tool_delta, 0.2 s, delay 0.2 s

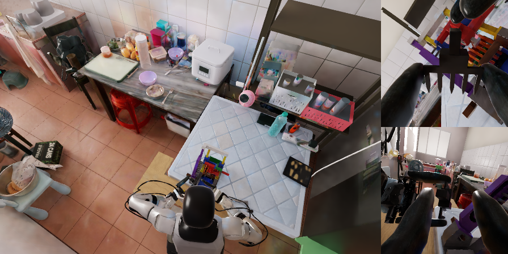R 70 1043 353, -80 -22 55, 59 -19 78, 39. L 21 1067 379, 77 -19 61, 46 82 -33, 61. Camera 1199, 1 82 57, 100 -2 0

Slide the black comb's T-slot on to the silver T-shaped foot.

R500500500500500500501 L501493505519483478460
